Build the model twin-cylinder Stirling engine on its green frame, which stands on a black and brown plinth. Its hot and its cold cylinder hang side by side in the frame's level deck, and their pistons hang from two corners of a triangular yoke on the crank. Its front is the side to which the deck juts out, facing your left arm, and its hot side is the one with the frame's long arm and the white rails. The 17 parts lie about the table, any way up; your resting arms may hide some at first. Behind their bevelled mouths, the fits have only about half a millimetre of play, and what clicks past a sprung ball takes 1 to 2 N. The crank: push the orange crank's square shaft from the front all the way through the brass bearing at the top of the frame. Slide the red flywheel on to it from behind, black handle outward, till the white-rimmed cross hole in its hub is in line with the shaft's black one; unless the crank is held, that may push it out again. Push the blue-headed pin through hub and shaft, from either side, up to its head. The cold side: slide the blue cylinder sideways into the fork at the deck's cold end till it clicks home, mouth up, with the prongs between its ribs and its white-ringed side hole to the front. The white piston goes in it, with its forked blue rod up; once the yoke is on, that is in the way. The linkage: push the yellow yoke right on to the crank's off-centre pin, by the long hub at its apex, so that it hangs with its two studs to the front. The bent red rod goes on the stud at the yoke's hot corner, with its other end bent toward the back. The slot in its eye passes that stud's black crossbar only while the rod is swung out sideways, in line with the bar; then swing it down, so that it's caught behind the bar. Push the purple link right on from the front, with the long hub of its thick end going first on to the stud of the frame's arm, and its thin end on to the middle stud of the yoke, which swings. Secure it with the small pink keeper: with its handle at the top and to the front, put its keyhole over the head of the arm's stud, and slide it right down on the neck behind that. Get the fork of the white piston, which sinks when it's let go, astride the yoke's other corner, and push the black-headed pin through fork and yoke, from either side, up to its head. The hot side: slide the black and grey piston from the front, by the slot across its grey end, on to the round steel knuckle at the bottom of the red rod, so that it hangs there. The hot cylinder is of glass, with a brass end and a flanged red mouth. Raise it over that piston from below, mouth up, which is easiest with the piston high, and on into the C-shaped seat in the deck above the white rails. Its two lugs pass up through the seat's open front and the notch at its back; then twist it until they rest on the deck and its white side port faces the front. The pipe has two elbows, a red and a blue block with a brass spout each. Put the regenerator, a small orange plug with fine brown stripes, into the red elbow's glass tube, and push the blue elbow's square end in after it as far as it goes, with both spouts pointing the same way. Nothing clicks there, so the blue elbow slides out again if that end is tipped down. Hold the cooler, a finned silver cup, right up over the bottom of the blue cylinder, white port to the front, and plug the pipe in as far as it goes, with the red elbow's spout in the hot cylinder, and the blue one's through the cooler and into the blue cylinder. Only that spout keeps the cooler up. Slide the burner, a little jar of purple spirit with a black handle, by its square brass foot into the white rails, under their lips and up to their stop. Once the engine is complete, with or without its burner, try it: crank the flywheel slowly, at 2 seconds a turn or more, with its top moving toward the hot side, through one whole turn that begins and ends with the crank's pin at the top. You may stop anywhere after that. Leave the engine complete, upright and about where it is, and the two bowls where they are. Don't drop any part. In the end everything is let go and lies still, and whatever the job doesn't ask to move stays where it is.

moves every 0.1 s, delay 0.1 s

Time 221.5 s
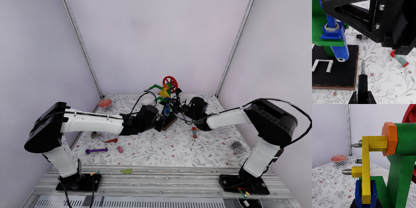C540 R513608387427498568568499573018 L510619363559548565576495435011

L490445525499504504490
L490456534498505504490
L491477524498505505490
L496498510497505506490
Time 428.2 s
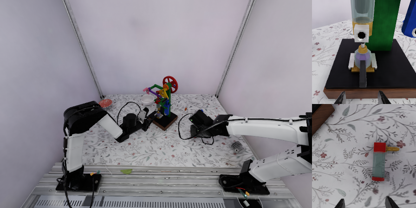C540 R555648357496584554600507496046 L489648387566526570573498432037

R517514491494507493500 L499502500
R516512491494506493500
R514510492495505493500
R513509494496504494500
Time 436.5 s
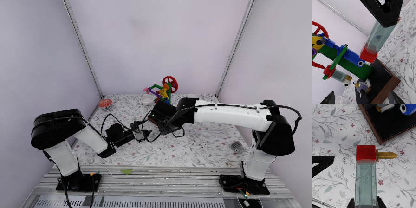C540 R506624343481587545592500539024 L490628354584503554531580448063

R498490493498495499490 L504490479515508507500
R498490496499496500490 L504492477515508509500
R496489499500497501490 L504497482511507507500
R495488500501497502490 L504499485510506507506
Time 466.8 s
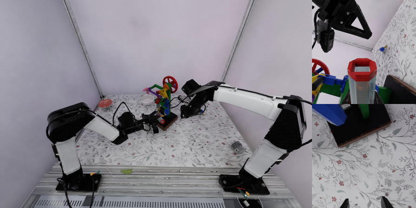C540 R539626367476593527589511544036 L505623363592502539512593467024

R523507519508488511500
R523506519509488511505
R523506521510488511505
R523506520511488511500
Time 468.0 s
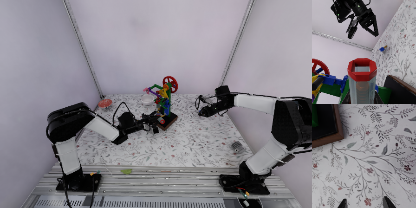C540 R573640387456580541580515558041 L505623363592502539512593467024

R523514524515490506500
R522512524516490505506
R522511525516490505506
R520510524516491504500
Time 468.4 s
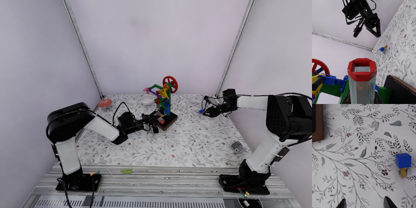C540 R584646395452574547578511562045 L505623363592502539512594467024

R511506518513492504500
R508501517513492503500
R505498515512493503500
R506498515512493503500
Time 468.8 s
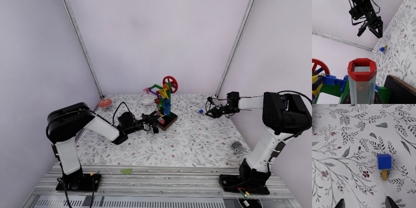C540 R591651400450570551576506565046 L505623363592502539512594467024

R506497515510494503500
R504495514510495503500
R501492514509495503500
R500490514510495503500
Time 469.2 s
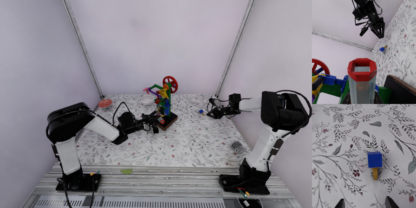C540 R595654403449568553575504566046 L505623363592502539512594467024

R501490514509495503500
R502490513509496503500
R501490512508496503500
R499489510507496503500
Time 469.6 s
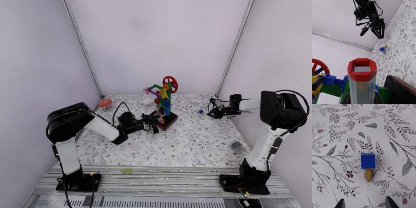C540 R597655405449566555574501567046 L505623363592502539512594467024

R496489509507496503500
R495489508506496503500
R495489507506496503500
R495489506505496503500
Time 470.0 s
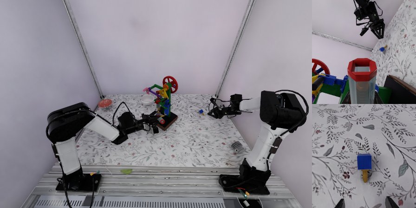C540 R597655406449565556574500567046 L505623363592502539512594467024

R495490506505496503500
R496490506504497502500
R497493504503498502500
R498496502
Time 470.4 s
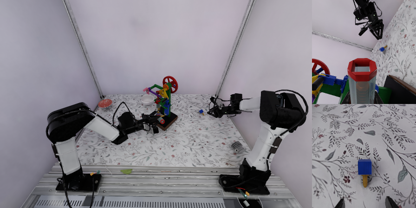C540 R597653407446562557572499569046 L505623363592502539512594467024

hold
hold
hold
R500502499
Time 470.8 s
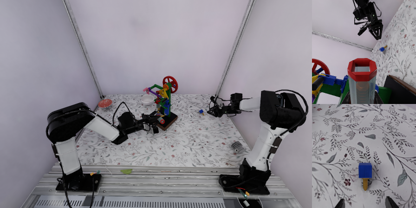C540 R596652407445560558571499570046 L505623363592502539512594467024

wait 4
R501502499
hold
R492510507
R486516514
R482520518
R485513516
R488506518
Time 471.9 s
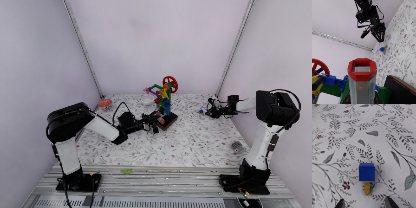C540 R593658409444561556571501570046 L505623363592502539512594467024

R493502518503502499500
R493503518502502499500
R492506515
R493503511
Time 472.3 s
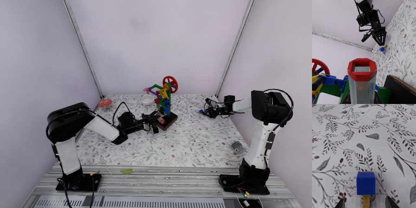C540 R591660413444560556571501570046 L505623363592502539512594467024

R494501511
R494500510
R494501511
R493503511
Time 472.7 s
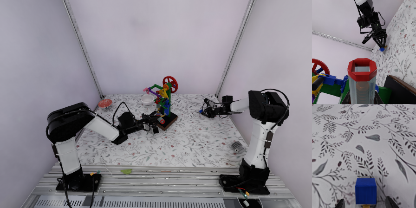C540 R589662415444560556571501570046 L505623363592502539512594467024

R494503510
R496501508
R497498507
R498497506
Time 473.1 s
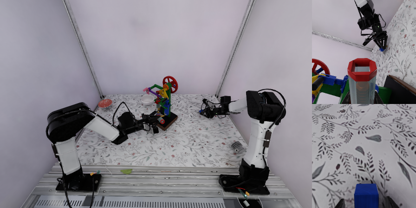C540 R588663416444560556571501570046 L505623363592502539512594467024

R498496506
R498497505
R498497505
R498498504
R499498503
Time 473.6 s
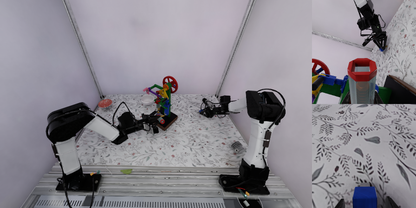C540 R587663417444561557572500570046 L505623363592502539512594467024

hold
hold
hold
R500500500501500500460
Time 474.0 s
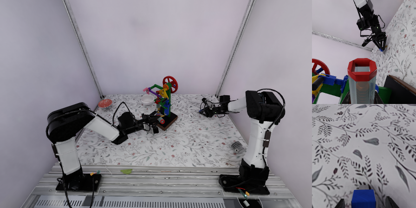C540 R587663417445561557572500569046 L505623363592502539512594467024

R500500499501500500460
R500500499500500500468
R500501499500500500476
R499501498500500500476
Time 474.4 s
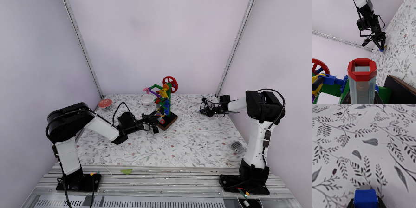C540 R587663418445561558572499569024 L505623363592502539512594467024

R499500498500500500476
R499501498
R499501498
R499501498
R499501498
R499501498
R500501498
R500501498
hold
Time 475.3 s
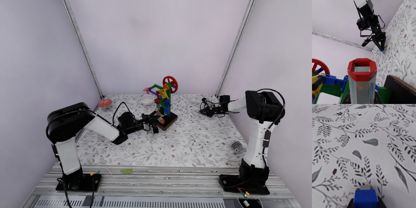C540 R587663418445561558572499569024 L505623363592502539512594467024

hold
R500492499 L503501501492499502490
R500484499 L506502501485499505490
R491476490501496500490 L507503502479498507490
R481468482502493501490 L508502504477497508490
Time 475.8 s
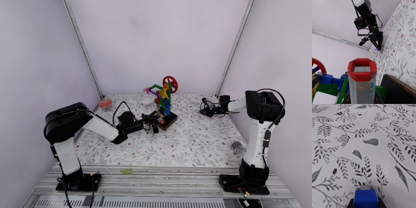C540 R587663417445561558572499569024 L505624362592507538510592461024

R477466479504491501490 L508503504479497507490
R472467474505488502490 L507509502479496508490
R469471471505486502490 L505513501479496509490
R467475468504485503490 L505511501479495509490
